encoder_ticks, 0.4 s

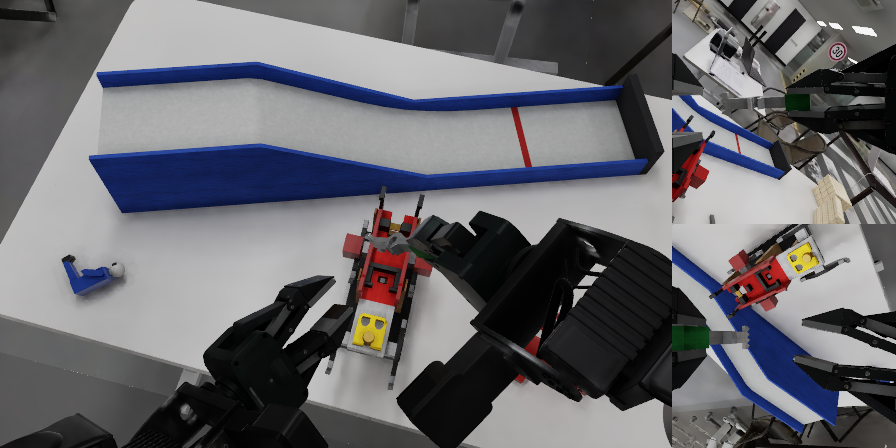R joints 90 -129 -82 -132 21 17 44, 415 8 311, 43 54 -72, 17 74 65, 17. L joints 18 46 -38 -149 -20 42 17, 354 88 247, 92 -34 -19, -37 -64 -67, 29. Camera 151 7 853, 42 15 -90, 33 -94 0
3074,583,1114,543,2283,2239,2544,17,2252,2570,1620,348,1817,2520,2237,29

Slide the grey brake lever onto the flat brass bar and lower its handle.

2994,306,1225,819,2426,2151,2691,0,2391,2748,2064,382,2174,2474,1927,47
